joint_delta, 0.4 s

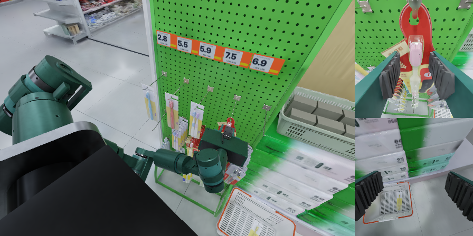R joints -103 79 117 -98 26 44 -11, 553 -467 835, 74 0 -67, -2 -100 -2, 80. L joints 57 102 -35 -94 -128 -109 118, 483 186 1069, 88 31 -36, 31 -95 -5, 37. Torso joints 10. Base. Head 42 48. Camera 39 55 1601, 50 45 -74, 67 -74 1

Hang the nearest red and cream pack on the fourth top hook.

L501501502500501498500501 B500500500 E500500
